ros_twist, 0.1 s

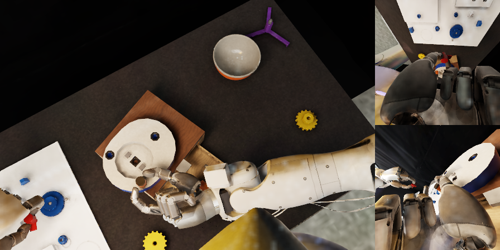R 377 54 160, 86 46 22, 50 -86 -15, 31, tips -45 -73 196, -40 -114 198, -22 -78 99, -2 -81 93, 16 -87 81. L 413 275 200, 0 0 -100, 71 -70 0, 15, tips -40 83 188, -40 112 194, -20 79 100, 0 81 94, 18 85 83. Camera 222 31 955, 26 -15 -95, -50 -86 0

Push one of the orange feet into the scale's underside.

right_twist: {linear: {x: 0.002, y: -0.001, z: 0.018}, angular: {x: 0.00, y: 0.00, z: 0.00}}
right_gripper: {position: 0.034}
right_thumb: {thumb_x: 0.000, thumb_y: 0.000, thumb_z: 0.000}
right_index: {index_x: 0.000, index_y: 0.000, index_z: 0.000}
right_middle: {middle_x: 0.000, middle_y: 0.000, middle_z: 0.000}
right_ring: {ring_x: 0.000, ring_y: 0.000, ring_z: 0.000}
right_little: {little_x: 0.000, little_y: 0.000, little_z: 0.000}
left_twist: {linear: {x: -0.005, y: 0.000, z: -0.009}, angular: {x: 0.00, y: 0.00, z: 0.00}}
left_gripper: {position: 0.000}
left_thumb: {thumb_x: 0.000, thumb_y: 0.000, thumb_z: 0.000}
left_index: {index_x: 0.000, index_y: 0.000, index_z: 0.000}
left_middle: {middle_x: 0.000, middle_y: 0.000, middle_z: 0.000}
left_ring: {ring_x: 0.000, ring_y: 0.000, ring_z: 0.000}
left_little: {little_x: 0.000, little_y: 0.000, little_z: 0.000}
